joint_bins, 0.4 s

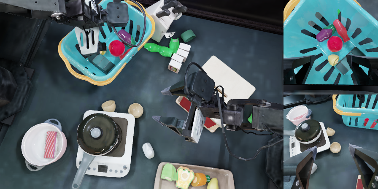R joints -9 -12 47 -41 -10 48, 39 -38 165, 2 87 -49, 98 -11 -15, 62. L joints 29 -6 31 14 46 2, 208 167 122, 31 -20 -93, -91 -34 -23, 62. Camera -102 -25 706, 27 7 -96, 24 -97 0

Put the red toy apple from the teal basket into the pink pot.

126 117 134 124 121 110 255 136 141 103 110 154 158 255
